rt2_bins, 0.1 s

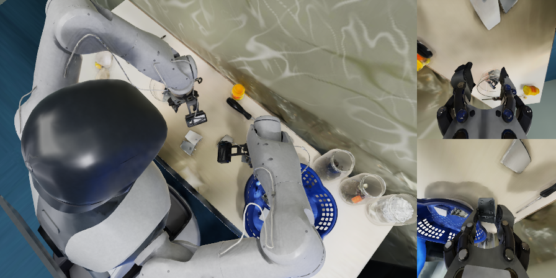R 397 -151 102, -4 3 -100, 73 69 -1, 38. L 355 148 95, -2 -3 -100, -92 38 1, 55. Camera 125 -229 1137, 19 21 -96, 73 -68 0

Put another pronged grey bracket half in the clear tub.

0 129 117 128 129 129 134 255 126 121 127 129 128 137 138
